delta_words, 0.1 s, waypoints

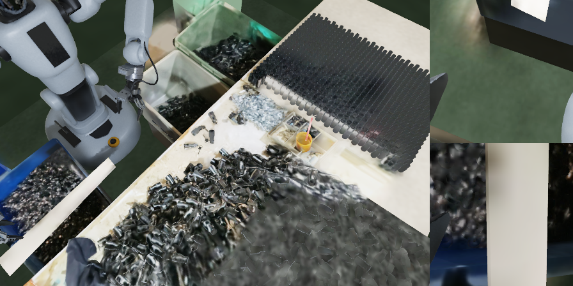R -807 1195 204, 44 89 13, 74 -29 -60, 98. L -395 1091 690, -25 76 -60, -92 0 39, 98. Camera 1095, 0 89 45, 100 0 0

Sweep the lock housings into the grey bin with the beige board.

R right 10 down 12 near 9 tipaway 4 ccw 1 tipleft 4 L left 3 down 11 near 12 tipaway 2 cw 3 tipright 1
